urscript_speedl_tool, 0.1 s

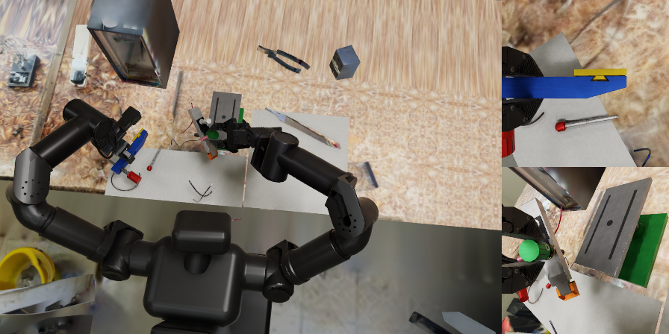R -119 1211 460, -63 72 29, 2 39 -92, 29. L -453 1367 430, -4 100 -1, 83 3 -56, 26. Camera 1445, 0 96 28, 100 0 0

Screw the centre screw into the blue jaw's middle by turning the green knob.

speedl(in_tool([0.000, 0.000, 0.000, 0.00, 0.00, 0.00]), a=5) # right
rq_move(255) # right
speedl(in_tool([0.068, -0.013, -0.023, 0.00, 0.01, 0.50]), a=5) # left
rq_move(255) # left
